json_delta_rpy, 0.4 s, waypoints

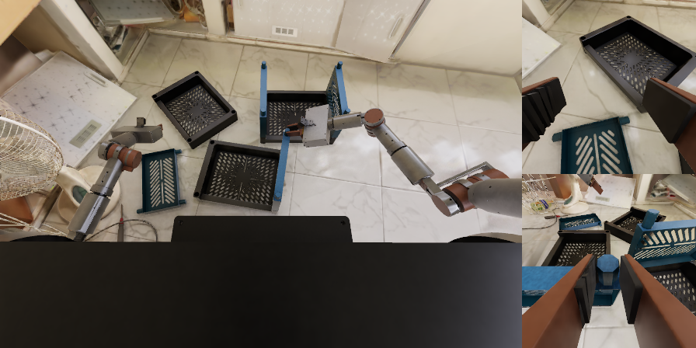R 614 -113 247, 16 85 -50, 98 -18 1, 20. L 661 465 199, 74 1 -67, 1 -100 -1, 72. Base. Head 0 68. Camera 154 -1 941, 37 1 -93, 0 -100 0

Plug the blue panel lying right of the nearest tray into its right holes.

{"right": {"position": {"x": -0.7, "y": -0.8, "z": -2.1}, "rotation": {"roll": -0.4, "pitch": 0.3, "yaw": 0.2}, "grip": 0.62}, "left": {"position": {"x": -0.2, "y": -0.8, "z": 0.5}, "rotation": {"roll": -0.1, "pitch": -0.2, "yaw": 0.0}}, "head": {"pan": 0.0, "tilt": -0.1}}
